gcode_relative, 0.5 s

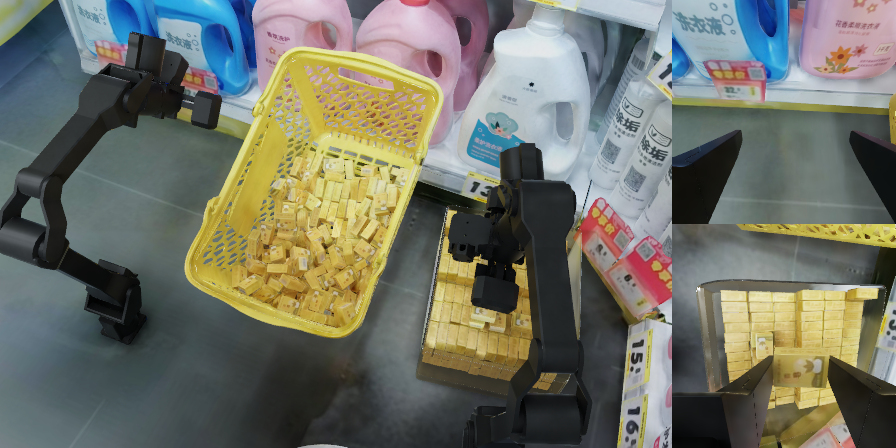R 218 -256 255, 26 17 -95, 95 14 29, 38. L 352 357 277, 76 1 -65, 2 -100 0, 86. Camera -406 -253 1064, 58 24 -78, 38 -92 0

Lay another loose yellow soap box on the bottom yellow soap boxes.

T1 G91 G1 X4.4 Y-51.4 Z-84.5 A-2.3 B15.2 C2.2 S32.6
